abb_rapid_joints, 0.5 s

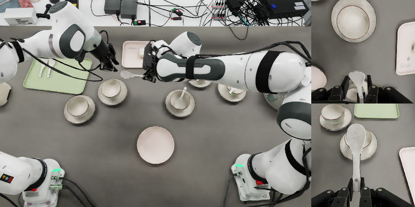R joints 40 18 7 -115 39 153 -69, 444 16 215, 5 53 -85, 100 -9 0, 16. L joints -21 1 -12 -122 -25 131 -98, 463 158 280, -2 -36 -93, 99 -15 4, 37. Camera -52 2 1039, 39 -4 -92, -3 -100 3
T_ROB_R: MoveAbsJ [39.7,17.7,7.1,-114.9,39.0,153.0,-69.4], vmax, fine, tool0;
T_ROB_R: g_MoveTo 16.1;
T_ROB_L: MoveAbsJ [-20.7,0.5,-11.5,-122.1,-24.9,130.8,-98.0], vmax, fine, tool0;
T_ROB_L: g_MoveTo 36.6;

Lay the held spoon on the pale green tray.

T_ROB_R: g_MoveTo 0.4;
T_ROB_L: MoveAbsJ [-25.4,8.7,-14.5,-115.4,-22.6,134.4,-110.4], vmax, fine, tool0;
T_ROB_L: g_MoveTo 36.3;
